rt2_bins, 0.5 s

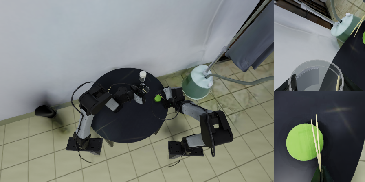R 309 -189 42, 51 33 -80, 49 -87 -5, 1. L 355 -49 104, 52 -85 -8, -42 -17 -89, 48. Camera -159 5 962, 50 0 -87, 4 -100 2

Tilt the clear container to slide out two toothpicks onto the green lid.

0 127 135 117 127 131 128 255 110 116 123 95 185 131 144
